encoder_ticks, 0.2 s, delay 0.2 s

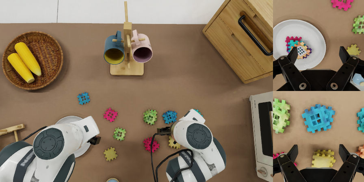R joints 0 4 25 -139 -2 142 26, 439 -163 35, 0 2 -100, 5 -100 -2, 87. L joints -13 -8 -12 -139 -2 131 -3, 433 213 116, -1 2 -100, -32 -95 -2, 87. Camera 487 4 911, 15 -1 -99, -2 -100 1
2049,2097,2334,472,2020,3668,2348,87,1902,1955,1910,468,2023,3537,2012,87

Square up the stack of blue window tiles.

2046,2124,2328,481,2005,3681,2354,87,1902,1955,1910,468,2023,3537,2012,87
